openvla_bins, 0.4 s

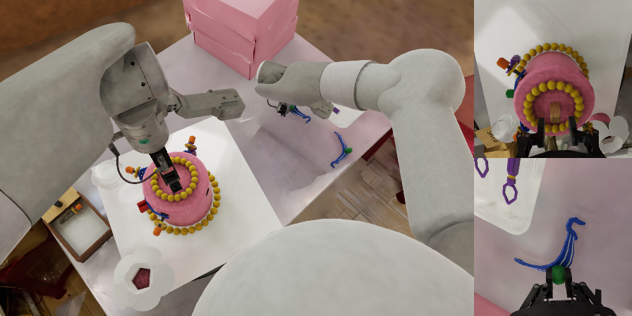R 167 -167 1014, 28 12 95, -41 91 1, 16. L -123 26 578, 0 42 91, 49 79 -37, 32. Camera 897, 0 -42 -91

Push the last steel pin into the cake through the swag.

128 125 120 128 128 129 8 70 138 127 157 131 113 64
